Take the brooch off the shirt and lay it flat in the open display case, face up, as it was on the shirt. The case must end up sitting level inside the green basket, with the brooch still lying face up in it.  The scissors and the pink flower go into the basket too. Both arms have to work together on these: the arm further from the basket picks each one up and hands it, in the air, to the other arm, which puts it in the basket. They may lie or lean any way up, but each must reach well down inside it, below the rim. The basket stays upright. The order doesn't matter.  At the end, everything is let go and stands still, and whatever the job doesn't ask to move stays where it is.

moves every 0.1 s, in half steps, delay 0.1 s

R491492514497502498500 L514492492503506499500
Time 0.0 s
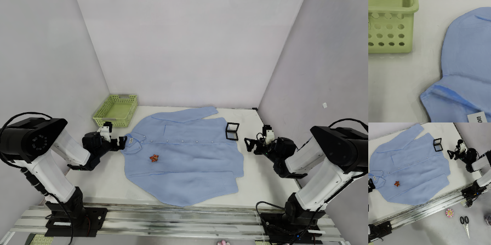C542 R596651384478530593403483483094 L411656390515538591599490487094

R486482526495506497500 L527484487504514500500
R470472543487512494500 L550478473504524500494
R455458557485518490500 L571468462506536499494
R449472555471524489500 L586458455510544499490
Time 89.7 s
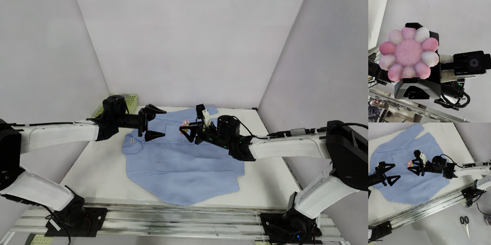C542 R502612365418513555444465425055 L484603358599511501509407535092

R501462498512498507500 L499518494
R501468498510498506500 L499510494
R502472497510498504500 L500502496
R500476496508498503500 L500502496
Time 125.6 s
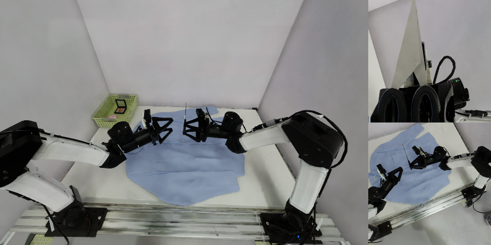C542 R502612362400494506505404473064 L490607362586490549508406467083

R500472500510502506500 L502512497
R500472500510502506500 L502512497
R502474501508502505500 L501512498
R502476501508500505500 L502512497
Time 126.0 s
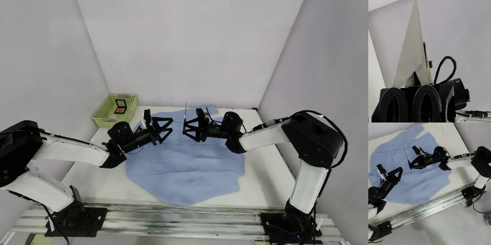C542 R502612363400493506505404472064 L490607362586489550508406467083

R501476498508500505500 L502512497
R501476498508500505500 L502512497
R501476498508500505500 L501512498
R501478498507500504500 L502512497
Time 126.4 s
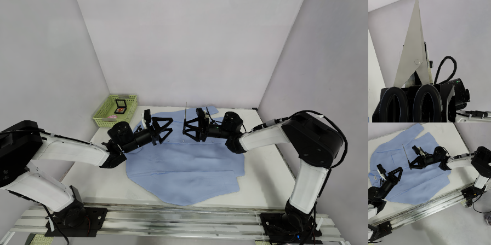C542 R502612363400493506505404472064 L490607362586489550508406467083

R501478498507500504500 L503512495
R501478498507500504500 L502512497
R501478498507500504500 L502512497
R501478498507500504500 L502512497
R501478498507500504500 L502512497
R501478498507500504500 L502512497
R503480499507500504500 L502512497
R500482500505500503500 L502512497
R500486500 L502512497
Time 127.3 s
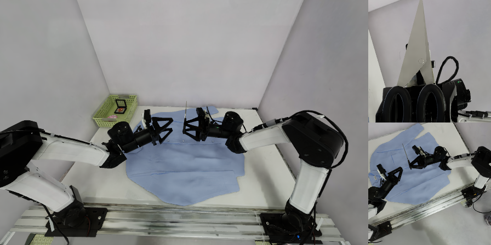C542 R502610362401491506506405470064 L490607362586489550508406467083

R500490500 L502512497
R499492502 L502512497
R499492502 L502512497
R499492502 L502512497
R499492502 L502510497
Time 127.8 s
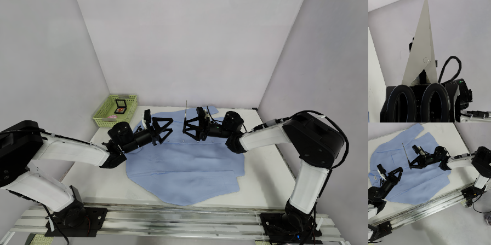C542 R502610362401491506506405470064 L490607362586490550508406467083

R499492502 L501508498
R500492500 L501508498
R500494500 L501508498
L501508498
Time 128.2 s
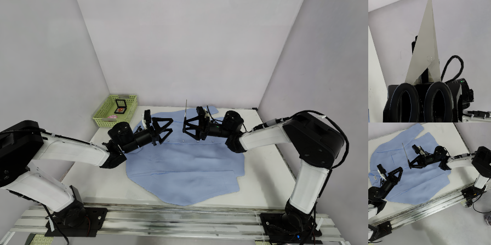C542 R502609363401491506507405469064 L490607362586490550508406467083

L501508498
L499508497
L502508497
L512496515
R499498502 L522482533
L538472555
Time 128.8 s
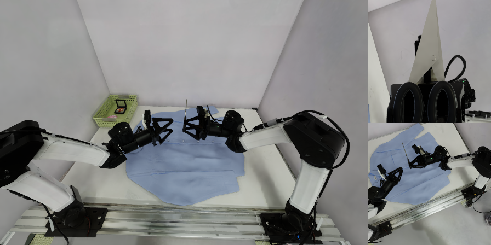C542 R502608363401490506507405469064 L492607364586490550508406467083

L548460570
R499504502 L543468570
R500506500 L550484560495502504500
R500506500 L554494546495504504500
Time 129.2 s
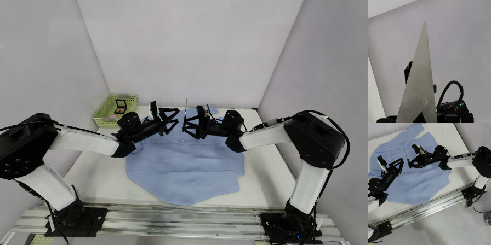C542 R502608363401490506508406468064 L499601374585488551507406466083

R500506500 L548498533495504504500
R500506500 L547500523495504504500
R500506500 L543498515495504504500
R500506500 L541494514
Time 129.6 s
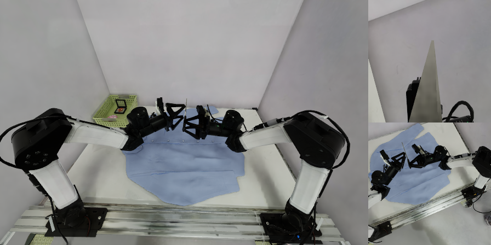C542 R502608363401490506508406468064 L503601379585489551508406467083

R500506500 L532496509
R500506500 L527500503
R500506500 L524500503
R500504500 L518502502
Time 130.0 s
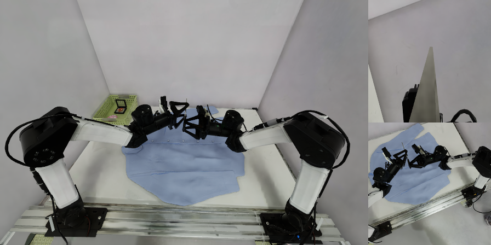C542 R502608363401490506507405469064 L507601380586490550508406467083

L511508502
L504514500
L500516500
L498516499
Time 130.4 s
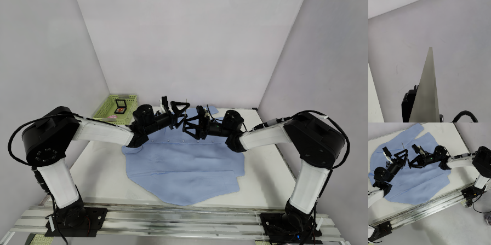C542 R502609363401491506507405469064 L507601380586490550508406468083

L500516496499502502494
L502514494499504502494
L503510495499504502487
L503510495499502502487
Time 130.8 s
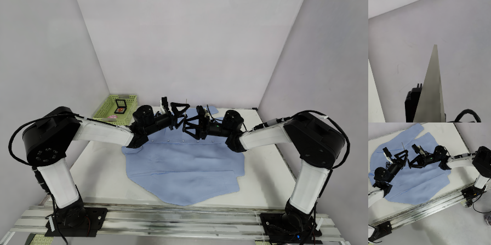C542 R502609363401491506507405469064 L507602380586490550508406468072

L502510497499502502487
L502510497499502502487
L503510495499502502487
L503510495499502502487
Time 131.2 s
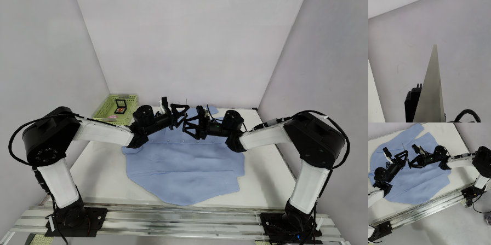C542 R502609363401491506507405469064 L507602380586490550508406468054

L503510495499502502487
L503510495499502502487
L503510495499502502487
L503510495499502502487
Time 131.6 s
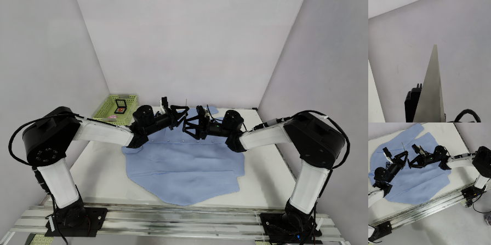C542 R502608363401491506507405469064 L507602380586490551508406468037

L502508497499502502487
L502506497499502502487
L502506497499502502487
L502506497499502502494
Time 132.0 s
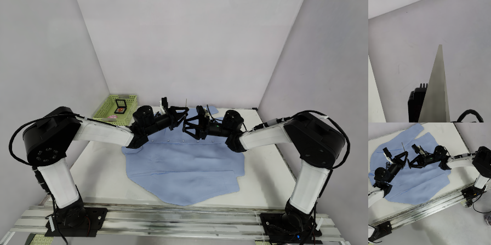C542 R502608363401491506507405469064 L507603380586490551508406468033

L502506497499502502494
L501506498499502502494
L502506497499502502504
L502506497
L502504497
L501504498
L501504498
L502504497
L502504497
L501504498
L501504498
L501504498
L502504497
L502504497
R500502500500500500530 L502504497
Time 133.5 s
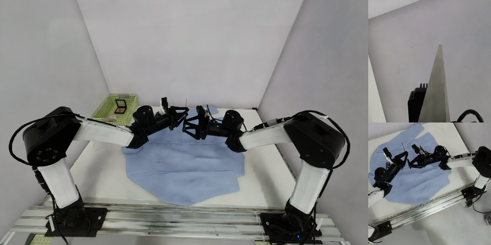C542 R502608363401491506507405469064 L507603380586490551508406468033

R500502500500500500530 L502504497
R500502500500500500523
L500498504
L498494506
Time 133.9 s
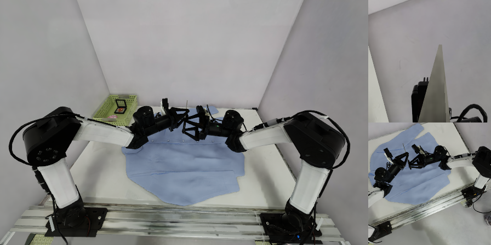C542 R502608363401491506507405469093 L507604379587492549509405469033

L497494508
R518490497505500503500 L480482494503496495500
R535480496510500506500 L459468483507496493500
R556486493510500506500 L433472474507496497500
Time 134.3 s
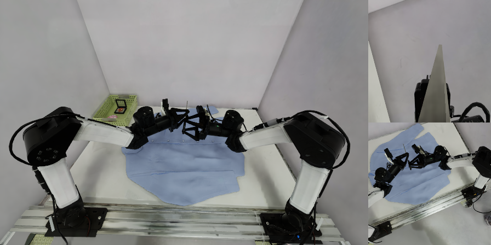C542 R503609362401490506507405468093 L506608377588496548511405471033

R569488492513500506500 L413458473509494496500
R569486492511498505500 L409452483511492498500
R564502489508496503500 L410458512511490509500
R561514486504494500500 L418474536510490521500
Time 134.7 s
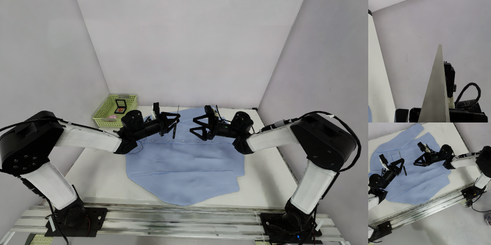C542 R512607362401488508509407464093 L495606374587496549512405471033

R556522486 L425484547509490527500
R548520488500494500500 L427488555507488533500
R539510487500494500500 L433480557511490535500
R530506486500494500500 L441466555513492532500
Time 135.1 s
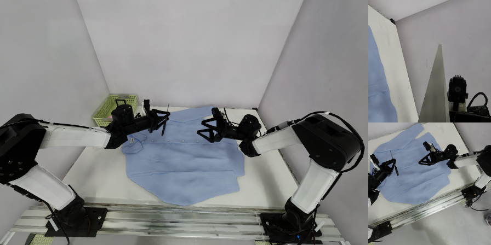C542 R520611362401488507508407463093 L483609381584510553528408473033

R517516492494494498500 L438472557515492533500
R503524495490496496500 L437488555510492537500
R497532498486496496500 L438496553510492537500
R496532500487498494500 L435502558508492540500
